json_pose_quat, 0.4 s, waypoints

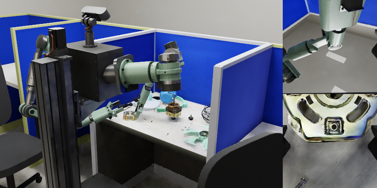R 419 122 25, -21 29 -93, 75 66 4, 71. L 308 144 119, 76 -54 37, 54 83 10, 75. Camera -1035 -1150 871, 72 61 -34, 65 -76 0
{"right": {"position": [0.419, 0.122, 0.025], "rotation": [0.156, -0.400, -0.898, -0.094], "gripper": 0.071}, "left": {"position": [0.308, 0.144, 0.119], "rotation": [0.799, 0.200, 0.527, -0.209], "gripper": 0.075}}

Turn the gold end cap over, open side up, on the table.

{"right": {"position": [0.422, 0.123, 0.020], "rotation": [0.156, -0.400, -0.898, -0.097], "gripper": 0.064}, "left": {"rotation": [0.799, 0.201, 0.527, -0.209]}}
